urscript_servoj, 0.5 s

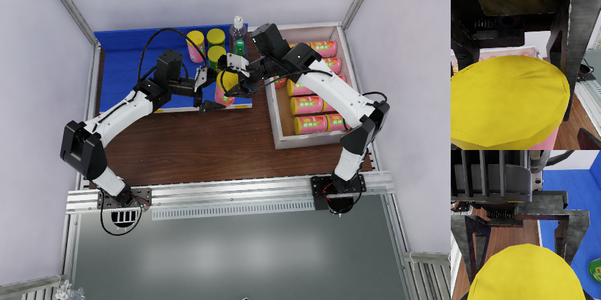R joints 44 105 112 -53 -33 -31, 279 -6 305, 4 79 -61, 100 -4 2, 69. L joints -39 96 76 -6 53 25, 269 11 271, -9 -96 -28, -99 10 -5, 92. Camera -181 21 1031, 32 -1 -95, -6 -100 -1
servoj([0.7624, 1.8386, 1.9630, -0.9318, -0.5779, -0.5354]) # right
rq_move(66) # right
servoj([-0.6794, 1.6836, 1.3194, -0.1116, 0.9266, 0.4401]) # left
rq_move(3) # left

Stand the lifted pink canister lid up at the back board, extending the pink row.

servoj([0.7635, 1.8323, 1.9599, -0.9287, -0.5724, -0.5318]) # right
rq_move(96) # right
servoj([-0.6999, 1.7266, 1.3126, -0.0509, 0.8656, 0.3951]) # left
rq_move(52) # left
